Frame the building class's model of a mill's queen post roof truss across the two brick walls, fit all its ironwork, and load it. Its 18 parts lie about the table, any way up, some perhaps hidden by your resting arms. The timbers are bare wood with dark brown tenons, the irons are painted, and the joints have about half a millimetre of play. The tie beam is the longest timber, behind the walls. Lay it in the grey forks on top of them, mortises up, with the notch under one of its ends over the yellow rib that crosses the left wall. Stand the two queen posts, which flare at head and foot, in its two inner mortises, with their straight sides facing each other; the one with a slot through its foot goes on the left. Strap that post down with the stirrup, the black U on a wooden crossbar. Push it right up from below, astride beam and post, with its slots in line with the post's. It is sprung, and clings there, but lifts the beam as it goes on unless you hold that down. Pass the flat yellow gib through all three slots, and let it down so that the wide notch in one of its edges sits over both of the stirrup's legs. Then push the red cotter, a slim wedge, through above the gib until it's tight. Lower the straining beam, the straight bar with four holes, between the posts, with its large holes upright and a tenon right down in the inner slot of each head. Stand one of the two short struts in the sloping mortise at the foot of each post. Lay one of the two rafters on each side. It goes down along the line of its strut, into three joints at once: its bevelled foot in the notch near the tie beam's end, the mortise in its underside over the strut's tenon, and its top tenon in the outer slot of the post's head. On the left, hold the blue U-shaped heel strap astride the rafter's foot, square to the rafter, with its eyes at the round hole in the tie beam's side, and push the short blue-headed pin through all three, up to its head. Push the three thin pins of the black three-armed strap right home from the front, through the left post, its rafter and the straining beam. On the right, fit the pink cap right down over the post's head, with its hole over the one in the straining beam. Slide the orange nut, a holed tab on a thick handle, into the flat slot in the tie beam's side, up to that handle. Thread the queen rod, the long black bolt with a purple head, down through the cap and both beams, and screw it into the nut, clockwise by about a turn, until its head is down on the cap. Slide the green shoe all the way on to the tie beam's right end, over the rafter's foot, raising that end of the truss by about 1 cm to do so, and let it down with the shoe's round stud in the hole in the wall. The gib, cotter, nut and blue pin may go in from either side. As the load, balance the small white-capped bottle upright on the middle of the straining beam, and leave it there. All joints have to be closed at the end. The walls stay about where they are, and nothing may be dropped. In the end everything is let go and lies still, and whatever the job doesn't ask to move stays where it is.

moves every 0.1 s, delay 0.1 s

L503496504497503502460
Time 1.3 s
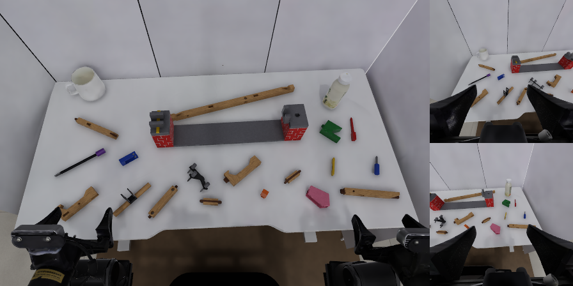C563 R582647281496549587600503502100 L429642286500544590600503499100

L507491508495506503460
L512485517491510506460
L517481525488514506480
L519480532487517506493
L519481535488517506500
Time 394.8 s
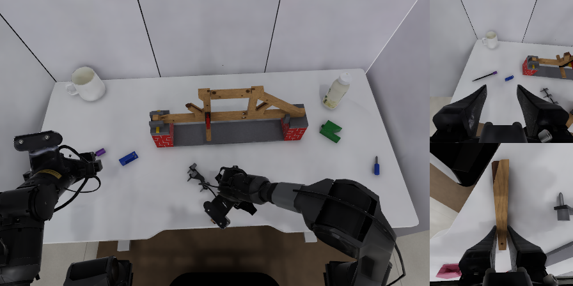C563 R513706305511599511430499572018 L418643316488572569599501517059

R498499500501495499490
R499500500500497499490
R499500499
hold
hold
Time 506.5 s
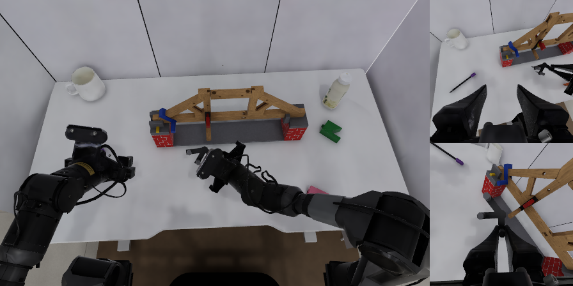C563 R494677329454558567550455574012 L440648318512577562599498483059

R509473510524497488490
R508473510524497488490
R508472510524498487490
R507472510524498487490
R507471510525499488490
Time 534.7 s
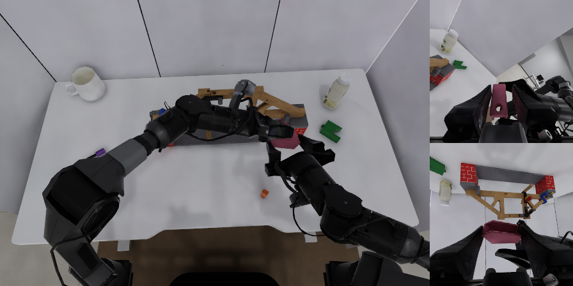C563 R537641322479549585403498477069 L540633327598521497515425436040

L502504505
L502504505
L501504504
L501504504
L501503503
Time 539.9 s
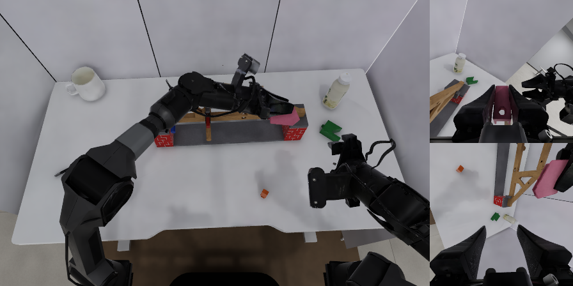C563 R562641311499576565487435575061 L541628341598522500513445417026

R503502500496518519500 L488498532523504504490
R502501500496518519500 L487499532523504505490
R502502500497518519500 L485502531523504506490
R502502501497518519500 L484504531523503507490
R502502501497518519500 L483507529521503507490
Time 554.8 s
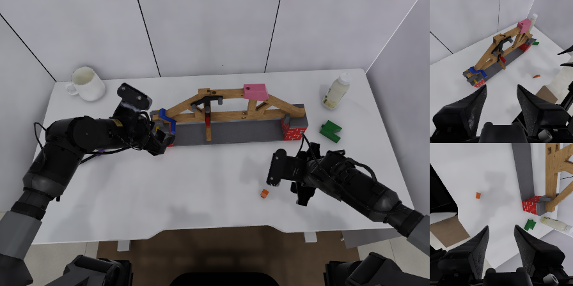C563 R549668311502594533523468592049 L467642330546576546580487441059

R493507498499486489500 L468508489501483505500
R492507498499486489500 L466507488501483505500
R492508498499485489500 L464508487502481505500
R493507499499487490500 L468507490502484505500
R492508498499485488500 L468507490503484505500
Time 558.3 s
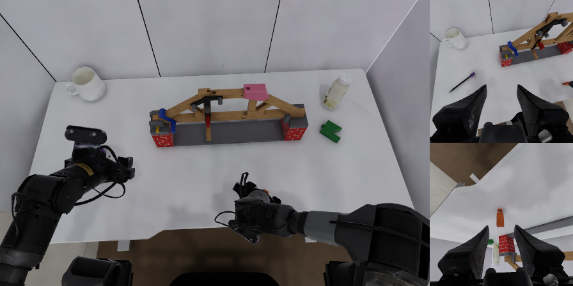C563 R531691304528587541417500555049 L440648317513577562598498482059

hold
hold
R504507504500500500486
R506513507500500500486
R506514508500500500494
R504513508
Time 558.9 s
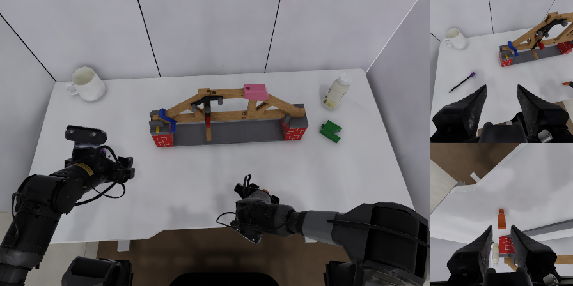C563 R532694304528586542416502554035 L440648317513578562598498482059

R503511508
R502508506
R502507505
R502507505
R502508506
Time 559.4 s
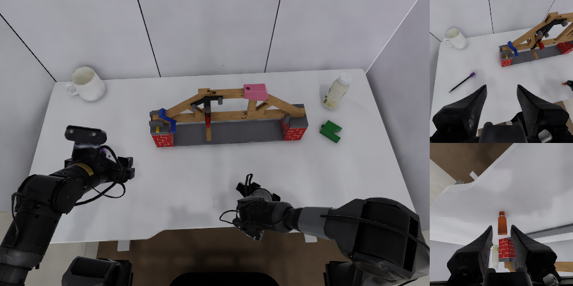C563 R534697306529586542416502554035 L440648317513578562598498482059

R501506505
R501505504
R501505504
R501504503
R501502502
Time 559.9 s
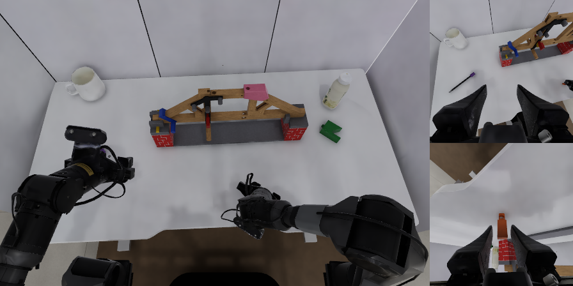C563 R534700308528586542416502554035 L440648317513578562598498482059

R501501502
hold
hold
hold
R500500501500501501465
R500500500500500501465
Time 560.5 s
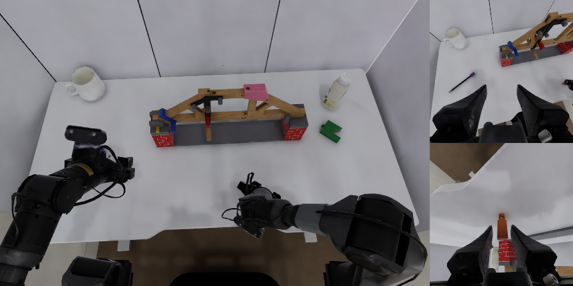C563 R534700308528586542416501554027 L440648317513578562598498482059

R500500500500500500481
R500500500500500500483
R500500500500500500483
R500500500500500500483
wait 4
R499494500
R499487499
R492482494497503506490
R484479488494506512490
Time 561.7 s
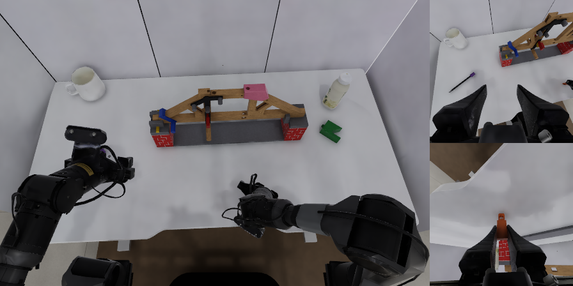C563 R534699308527587542416500554018 L440648317513578562598498482059

R477486483491508518490
R474493481490508520490
R470498483490508521490
R468500484491509522490
R466499486491510523490
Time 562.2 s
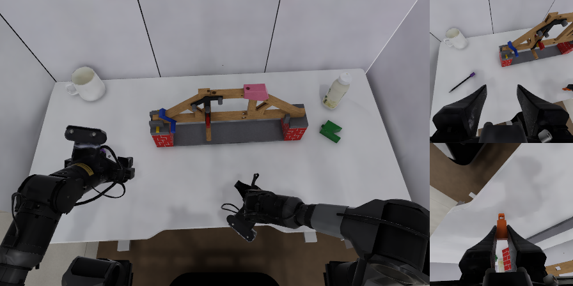C563 R526696301511595529424489564018 L440648317513578562598498482059

R465497488492511523490
R466496490493511523490
R467494492494512523490
R468492495494513522490
R469491498494514522490
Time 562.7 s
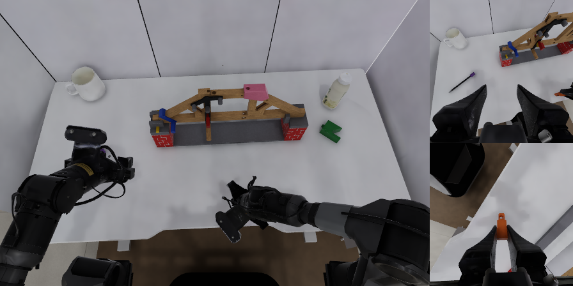C563 R514697297487597520440476576018 L440648317513578562598498482059

R470489501495515522490
R470488503496515522490
R472486506497516522490
R474485509497517521490
R477484512498517521490
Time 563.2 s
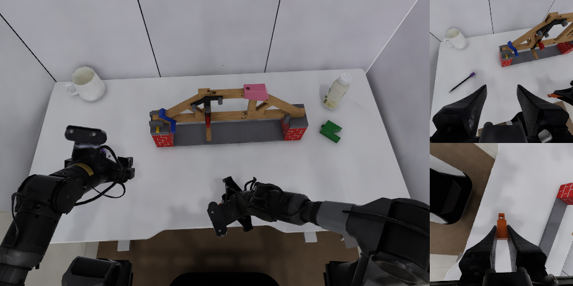C563 R503695298465591520464467587018 L440648317513578562598498482059

R478482514498518521490
R481481517498518520490
R482480519499519520490
R486480522499520519490
R488480523500520519490
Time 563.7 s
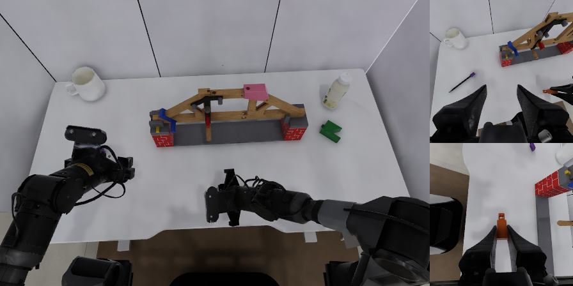C563 R496690304449581528494464593018 L440648317513578562598498482059

R491480524501520518490
R493480525501521517490
R498481528502522516490
R501482529502522515490
R504484529502521514490
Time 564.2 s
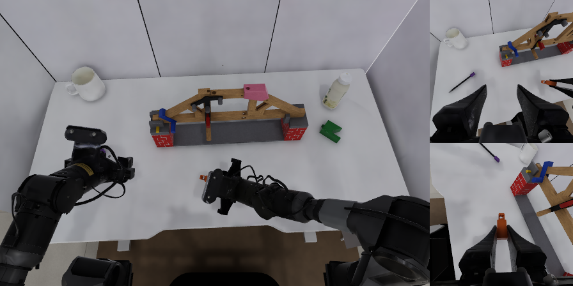C563 R493683314442568544529466590018 L440648317513578562598498482059

R507486529501522514490
R510488529500523514490
R512488529501523513490
R515489529501523513490
R517490529501524512490
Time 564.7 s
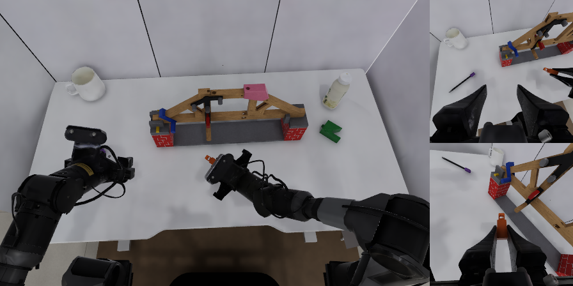C563 R496679324445558560555471578018 L440648317513578562598498482059

R519492527500524512490
R520493526500524511490
R520495524500524512490
R519496523500524512490
R518497522499524512490
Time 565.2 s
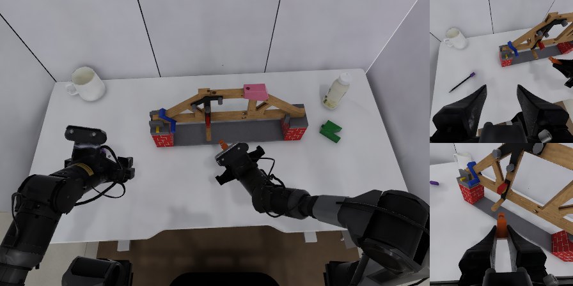C563 R505678334461551577583482554018 L440648317513578562598498482059

R518499522499524511490
R519500521498524511490
R520502521499524510490
R514500515500517508490
R511499515500514506490
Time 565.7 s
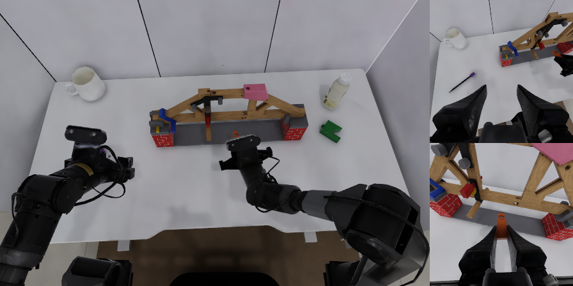C563 R513680342481550584597495525018 L440648317513578562598498482059

R509498515500512506490
R508498515500511505490
R506498511501509504490
R503497511501506503490
R501497511501504502490
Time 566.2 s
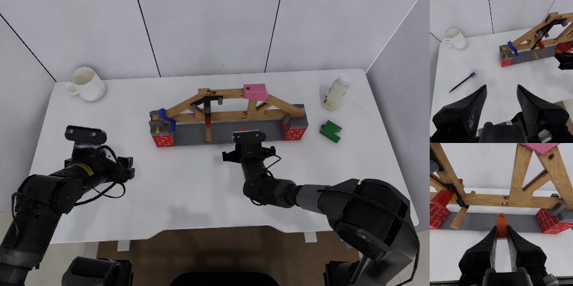C563 R517681346490550586599500512018 L440648317513578562598498482059

R501496512501504502490
R501497511501503502490
R500497511500503502490
R499497510500503502490
R498496507
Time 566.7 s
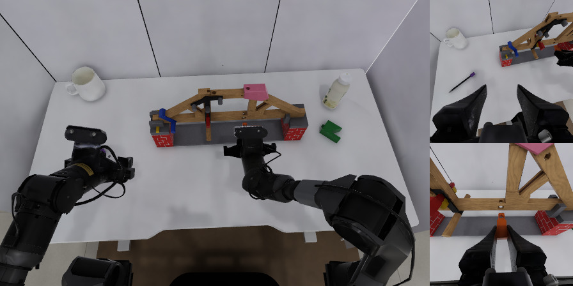C563 R518681350493550587600501507018 L440648317513578562598498482059

R497497503
R497498502
R497498502
R496497502
R497498501
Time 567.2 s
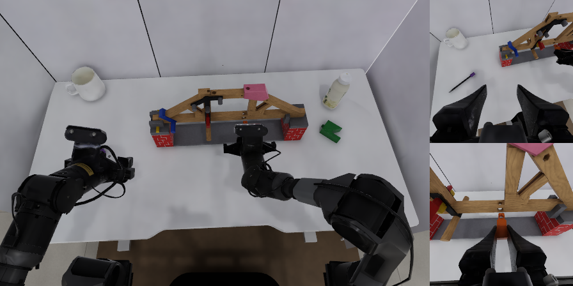C563 R518681351494549587600502506018 L440648317513578562598498482059

R498499501
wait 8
R500499502501499499490
R500499504
R500499505
R500498506
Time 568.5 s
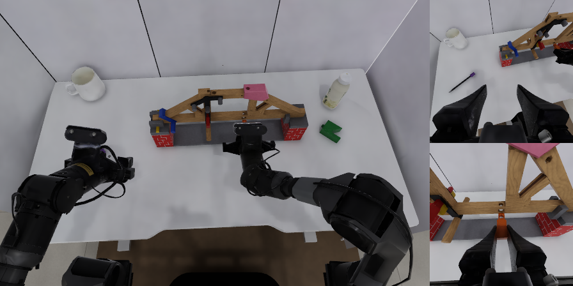C563 R518681352494550587600503506018 L440648317513578562598498482059

R499498506
R499498506
R499498506
R499498506
R499498505
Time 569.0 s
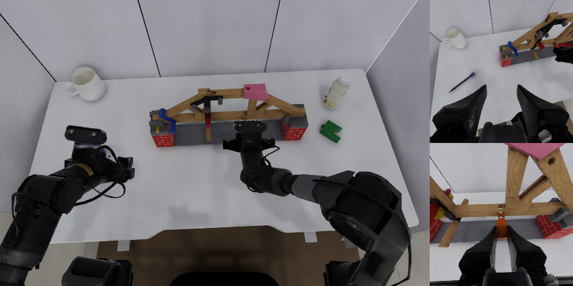C563 R518681354494550587600503505018 L440648317513578562598498482059

R500498505
R500498507
R499499509
R499499510
R500499510
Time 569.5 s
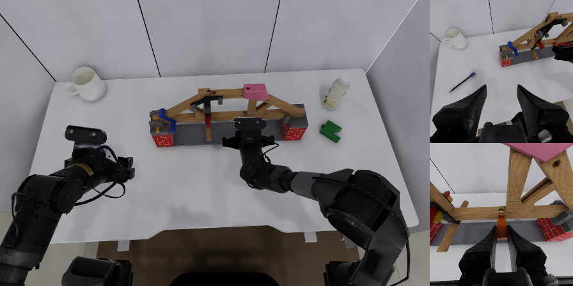C563 R517681356494549587600503506018 L440648317513578562598498482059

R500497508
R501496506502500499490
R501496504
R501497503
R501497503
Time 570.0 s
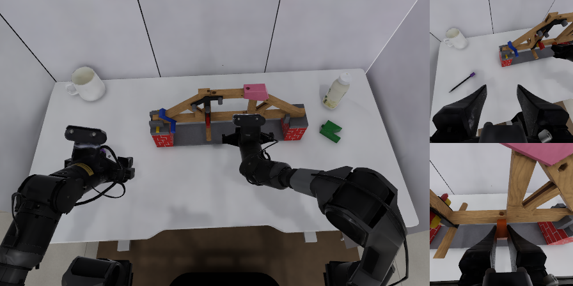C563 R517681358494549587600502506018 L440648317513578562598498482059

R501496502
R502496502
R502497502
R501497502
R501497502
R501497501
R501497501
R501498501
R501498501
R501498501
R501498501
R501498501
R501498501
R501498501
R501498501
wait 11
R499501499500500500514 L497502505498503504479
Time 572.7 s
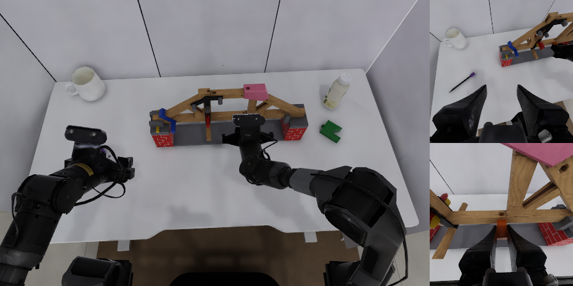C563 R517681359494549587600502506018 L440648317513577562598498482059

R498503498499499500513 L493504510496505507479
R498503498499499500510 L486506518494508512490
R494509495496498500500 L481509523491511514500
R493508486495497500500 L477513525489513515500
R494505479495497501500 L475516524487515515500
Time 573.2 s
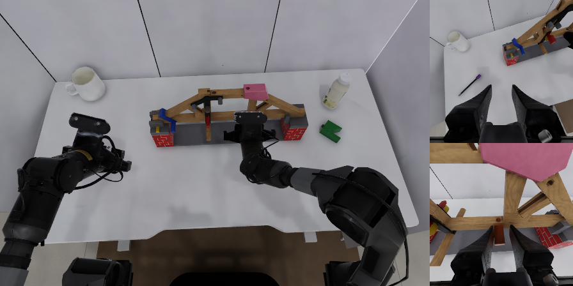C563 R519677360496545589600501504030 L435651324507583556596509474039

R495504474495497500500 L474519523487515514500
R495506471494497500500 L473520522487515512500
R494511476494497500500 L481514514490511508500
R492500479494493504500 L480515512490511506500
R489488481494489509500 L476518513489512506500
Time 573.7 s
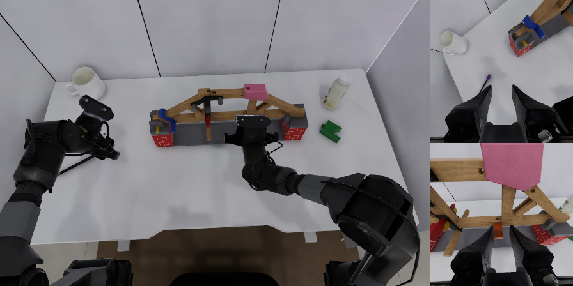C563 R520672355496544590600502504030 L425660333501591541587520454039

R487488483494488510500 L478517511490511505500
R486486485494486511530 L478520510490512504500
R488486486493484511530 L476522509489512503500
R489488487493485510516 L478521509490511502500
R492487484493484508500 L478523507490512501500
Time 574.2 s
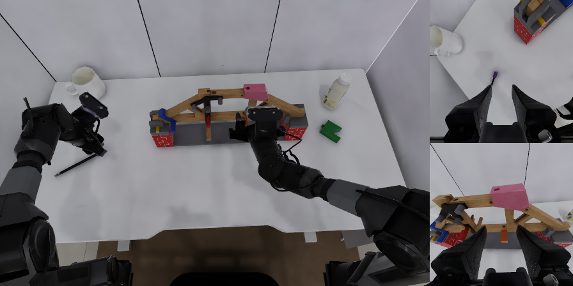C563 R519660353481541589598515514059 L416668338498596530578520440039

R494485480493482507500 L476526506490512500500
R496485479492482507500 L476526505489512500500
R502488474491482504500 L476528503490513499500
R508492470490482501500 L476529502490512498500
R511494468489483499500 L476530500490512498500
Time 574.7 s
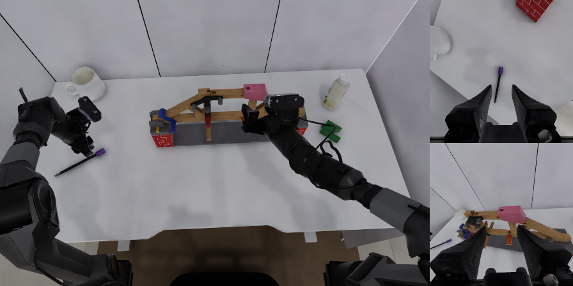C563 R522644350460537584591528531060 L403681341500599516565513425039

R516501465488485496500 L479529499492511497500
R520506464488487493500 L482528498493510497500
R522512464486490491500 L485526498494509497500
R526517465485494489500 L490521499496506497500
R529522466484496489500 L494518500498504497500
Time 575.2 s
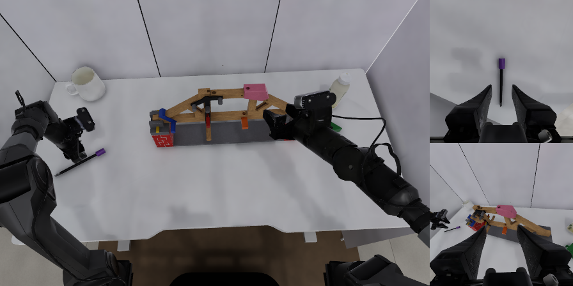C563 R533636340452543576588525541060 L394694340503600504553502415039

R530524467484498489500 L496515500498503498500
R532525467484500489500 L498509502
R532526467484502489500 L500504502
R533526468484503489500 L501500502
R533527469484505489500 L501499502
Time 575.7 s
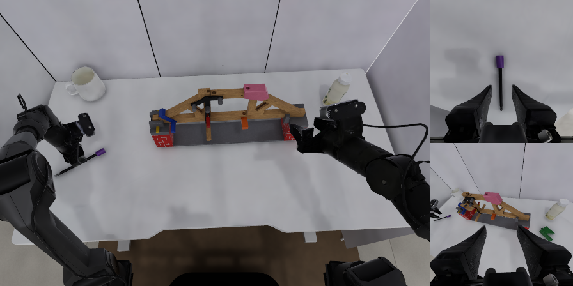C563 R548637331461556573592517536060 L393699339505600501550499414039

R534526468484506489500 L501499502
R533526469484507490500 L501499502
R522524476486504493500 L501499502
R518523478486504494500
R516522478487504495500
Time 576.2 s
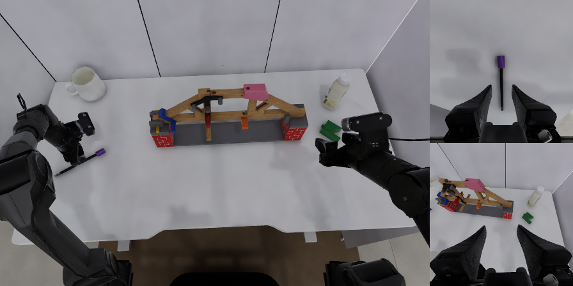C563 R562640323476566572597508525060 L393698340505600502550499413039

R516522478487504495500
R514521479488504496500
R510520482488503497500
R507520483488502498500
R506519484489502498500
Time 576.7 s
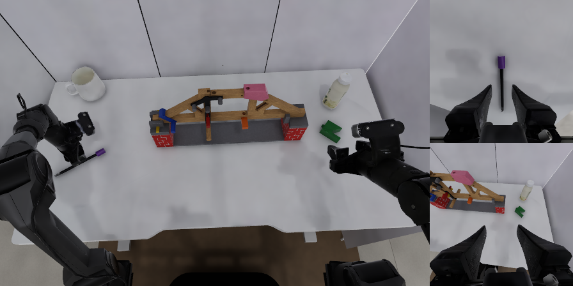C563 R569641319485570570598504518060 L393698340505600502550499414039

R505518485489502498500
R505518485489502498500
R505518485489502498500
R505518485490502498500
R502517487491501499500
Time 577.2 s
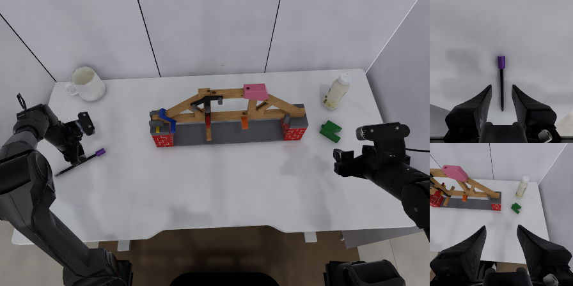C563 R572642317489572569599501514060 L393698340505600502550499414039

R500517488491500500500
R498518489490499500500
R497518489490499500500
R496517489490499501500
R496517489490499501500
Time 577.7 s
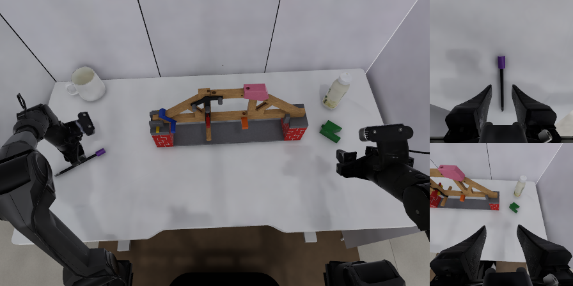C563 R573642316491572569599501512060 L393698340505600502550499414039

R496515491492499501500
R497510495495499501500
R498505498
R498502499
hold
